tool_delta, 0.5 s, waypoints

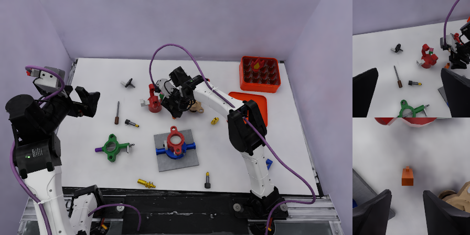R 4 893 566, -41 88 22, 43 -2 90, 43. L -273 565 425, 29 13 95, 96 -8 -28, 87. Camera 965, 0 86 51, 100 0 0

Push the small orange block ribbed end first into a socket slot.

R506501502500504503499 L500500500500500500500
